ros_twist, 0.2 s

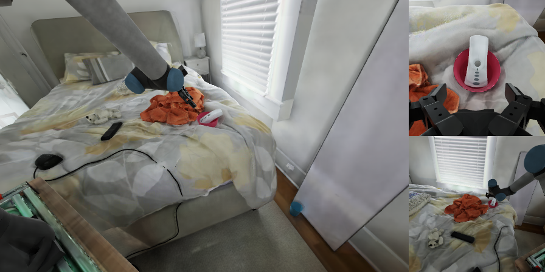R 706 93 134, 39 -39 -83, -70 -71 0, 85. Camera 126 -375 452, 66 48 -58, 53 -84 -8

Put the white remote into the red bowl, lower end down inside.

twist: {linear: {x: 0.000, y: -0.002, z: 0.002}, angular: {x: 0.00, y: 0.00, z: 0.00}}
gripper: {position: 0.085}
